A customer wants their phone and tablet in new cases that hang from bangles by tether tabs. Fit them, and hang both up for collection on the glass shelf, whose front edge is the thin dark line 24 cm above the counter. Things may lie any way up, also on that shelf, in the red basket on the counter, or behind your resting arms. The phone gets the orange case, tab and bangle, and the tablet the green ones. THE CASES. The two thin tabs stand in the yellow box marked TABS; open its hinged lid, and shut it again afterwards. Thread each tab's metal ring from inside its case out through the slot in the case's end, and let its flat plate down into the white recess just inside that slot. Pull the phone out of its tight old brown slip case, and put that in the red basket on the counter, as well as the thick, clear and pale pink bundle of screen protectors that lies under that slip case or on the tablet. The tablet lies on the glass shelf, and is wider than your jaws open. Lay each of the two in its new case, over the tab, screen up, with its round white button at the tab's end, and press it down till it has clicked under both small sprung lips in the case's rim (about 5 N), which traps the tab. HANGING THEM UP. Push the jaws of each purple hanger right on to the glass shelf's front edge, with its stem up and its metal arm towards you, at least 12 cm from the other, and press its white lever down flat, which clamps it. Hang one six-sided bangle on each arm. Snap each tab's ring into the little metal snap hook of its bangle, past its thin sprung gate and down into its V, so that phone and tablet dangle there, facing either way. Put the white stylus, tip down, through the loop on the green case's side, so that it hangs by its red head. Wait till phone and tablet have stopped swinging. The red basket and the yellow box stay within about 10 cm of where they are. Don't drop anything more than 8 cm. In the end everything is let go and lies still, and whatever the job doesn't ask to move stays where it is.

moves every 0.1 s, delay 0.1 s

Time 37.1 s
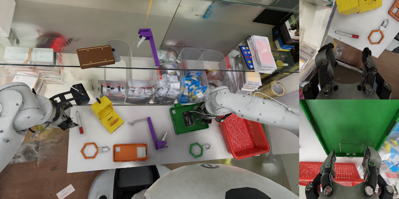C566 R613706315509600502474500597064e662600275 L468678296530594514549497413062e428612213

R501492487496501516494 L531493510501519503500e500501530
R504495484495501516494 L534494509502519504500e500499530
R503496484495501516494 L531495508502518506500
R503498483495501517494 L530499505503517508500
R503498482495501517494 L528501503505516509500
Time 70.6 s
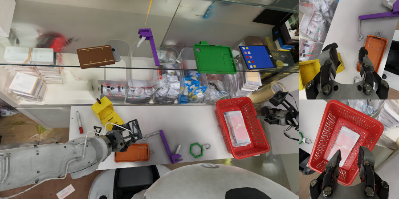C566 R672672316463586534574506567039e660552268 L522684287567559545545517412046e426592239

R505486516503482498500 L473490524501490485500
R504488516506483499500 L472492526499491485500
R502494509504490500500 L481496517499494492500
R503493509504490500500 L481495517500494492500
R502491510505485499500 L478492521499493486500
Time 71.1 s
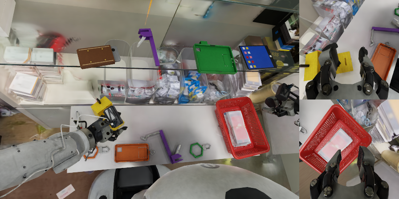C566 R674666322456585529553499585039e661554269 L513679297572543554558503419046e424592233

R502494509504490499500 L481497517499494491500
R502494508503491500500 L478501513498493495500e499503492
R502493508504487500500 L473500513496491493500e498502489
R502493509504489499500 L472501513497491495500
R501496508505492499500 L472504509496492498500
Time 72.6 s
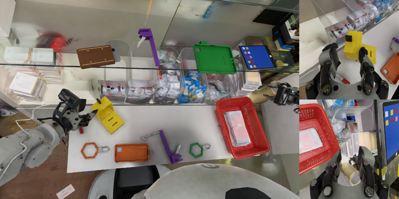C566 R672659339454570555511443581039e667556262 L482682309558543570581481444046e422590226

R494499511518499497500
R494499510517500497500
R496498507516503497500
R498498506516506496500
R499498503516507496500
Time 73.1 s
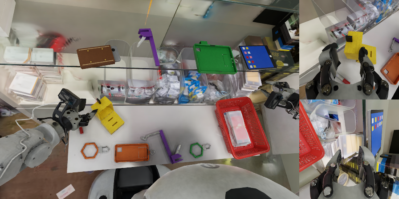C566 R671657345462552577506419558039e671559259 L482682310558543570581481444046e422590226

R499499502515507496500
R500499502515508496500
R499500502515508496500
R498501502515508496500
R498501502515507496500e510523497
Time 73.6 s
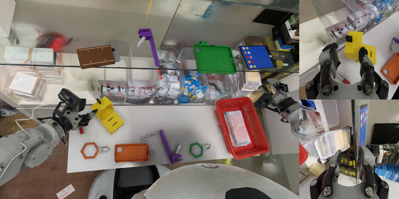C566 R672653348479528594503405530039e674564257 L482682310558543570581481444046e422590226

R497502504513506497500e518530485
R500500506512507498500
R501498505509505499500
R501500504504502500500e509517488
R501501505502501500500
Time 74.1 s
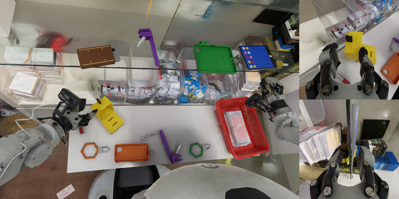C566 R670653350487513598500401513039e679575252 L482682310558543570581481444046e422590226

R501500506502502500500
R500501506502501499500
R500502505e507515487
R501501503e508513485
R504499500
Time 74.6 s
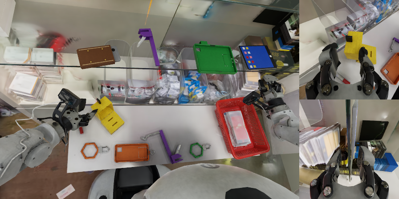C566 R670654352488511599499401511039e681579249 L482682310558543570581481444046e422590226

R501498501
hold
hold
R499501509 L505501506
R498501517500501500500 L510501512
R496503524 L515501518500499500500
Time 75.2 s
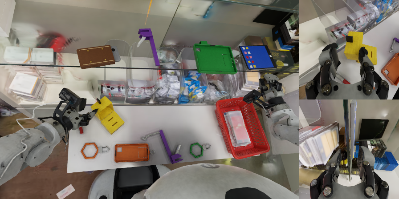C566 R671653356490509599500400509039e681581250 L484683312557543570581482444046e423591228

R494505528e493513516 L516502521
R493506527e494515513 L514501517
R496505524500501499500 L510500513
R497505515 L507499505502500502500
R497504507 L507497499503501504500
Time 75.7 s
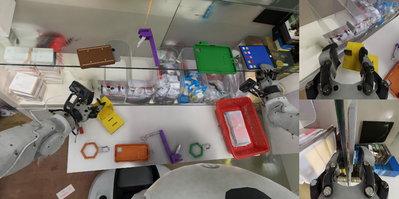C566 R668654368490510599499400510039e678585257 L489683319556543571582484445046e424593233

R500506502e502510497 L511495492505504508500
R500508500e502512496 L512493488507506512500
R503509499 L514493486508507513500
R502510499 L515494486508508513500
R500506499 L516496485508508513500
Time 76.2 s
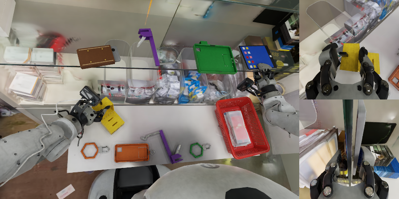C566 R668656369491509599499400509039e678588257 L495680314555544571576509436046e424592232

R500506496e503507494 L516497485508507513500
R501505491e506507488 L516499484508507513500
R503506486 L516500484508508514500
R503506484 L516503484507508514500e500505497
R503505482 L517503484508508513500e501507499
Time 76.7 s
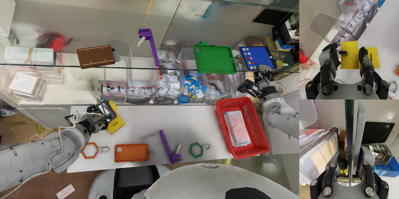C566 R669656366490509599498400509039e679589253 L502679307553546571560539430046e424592232

R503504484 L517505484508507513500
R503502486 L517508483507508513500
R502500491e506505484 L517510483506508513500
R501498495e505505486 L516511485507508513500
R501498498 L516512485507508513500
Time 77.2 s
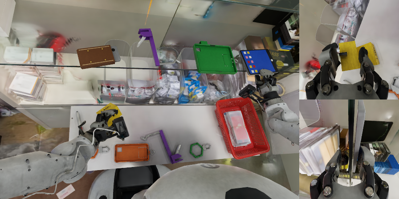C566 R669655361490510599498400510039e682590247 L508682300551547572537563432046e425595234

L515514485507508514500
R500502499 L514515485506509514500
R500502499 L513516486506509513500
R500502499 L510517488506508513500
L509517489505507511500e507514506
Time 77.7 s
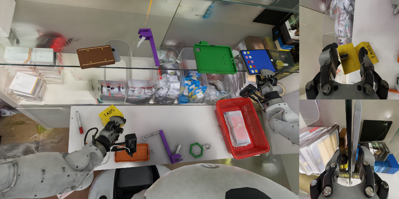C566 R670655361491510599498400510039e682590245 L514688295550549572510579440046e428600240

L507513492503505508500e505511502
L504510494503503506500
L505508495503504506500
L504509495502504505500
L503508495501503504500
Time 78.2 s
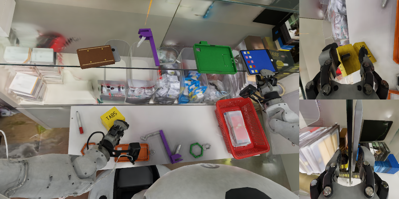C566 R669655360491510599498401510039e682590245 L516693293549549572495584446046e431604243

L502506495500502503500
L503506495501502503500
L503507496502502504500
L503508495501503504500
L502506495500502502500
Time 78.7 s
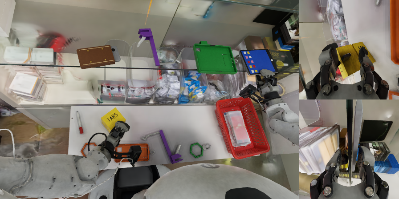C566 R669655360491510599498401510039e682590245 L517695292548550572487585449046e432606244

Re501504497 L501503497
Re501504497 L501502497
L501502497
L501502497
L501502497
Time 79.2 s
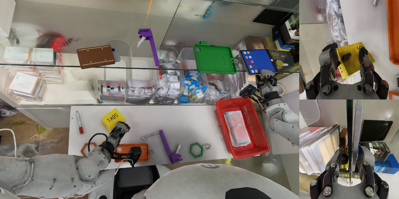C566 R669655360490510599498401510039e683591244 L517696292548550572487585449046e432606244

L501502497
L501502497
L501502498
L501502498
L500502498
L500502498
L500502498
L500502498
L500502498
L500502498
L500502498
L500502498
L500502498
L500502498
L500502498
L500502498
L500502498
L500502498
L500502498
L500502498
R500499499501500501490 L498498497498499498500
R500497498502500501490 L497494497497498496500
R500496498502500500482 L492489494497497496500
R500496497503500500487 L491484493499497496500
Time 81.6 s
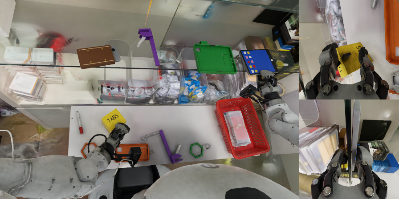C566 R669654360490508599499400508026e683591244 L516694290549551571491584446046e431604242

R501496498502500501484 L491484490499498497500
R501499498501500500490 L492487491
R500499498501500500494 L493489493
R500501498 L495491494
R500502498 L497494497
